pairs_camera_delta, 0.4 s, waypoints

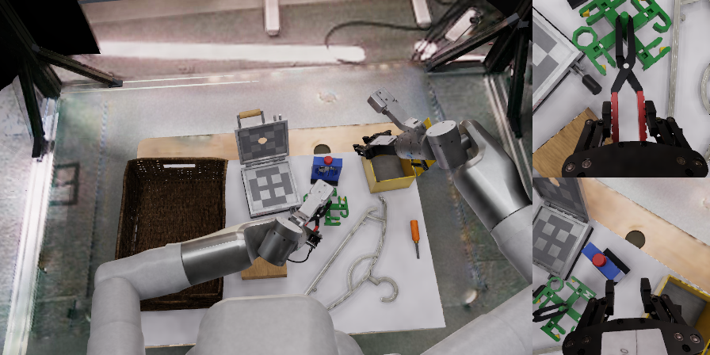R 235 -81 1157, -47 -8 88, 75 -56 35, 28. L 101 127 1163, 30 0 95, 82 50 -26, 35. Camera 1238, -2 -41 -91

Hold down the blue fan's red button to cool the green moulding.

R: position x=-33 y=+18 z=+22 rotation rx=+2.3 ry=+0.7 rz=-5.4 grip=+1 | L: position x=-1 y=-2 z=+0 rotation rx=+0.4 ry=-0.6 rz=+0.0 grip=-15
